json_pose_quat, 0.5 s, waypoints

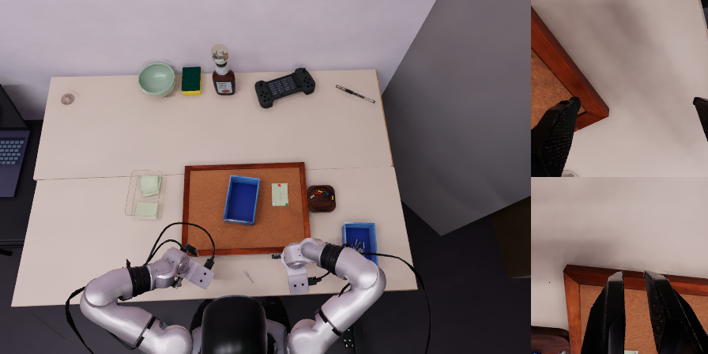R 204 -132 76, 1 -1 -100, -14 99 -1, 15. L 194 166 64, -1 1 -100, -88 48 1, 81. Camera 67 -46 1130, 35 -2 -94, -3 -100 1
{"right": {"position": [0.204, -0.132, 0.076], "rotation": [0.003, -0.070, 0.998, -0.004], "gripper": 0.015}, "left": {"position": [0.194, 0.166, 0.064], "rotation": [0.002, 0.512, -0.859, -0.005], "gripper": 0.081}}

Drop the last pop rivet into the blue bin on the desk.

{"right": {"position": [0.191, -0.060, 0.066], "rotation": [0.000, -0.196, 0.981, -0.002], "gripper": 0.016}, "left": {"position": [0.197, 0.217, 0.069], "rotation": [0.005, 0.563, -0.826, -0.006]}}
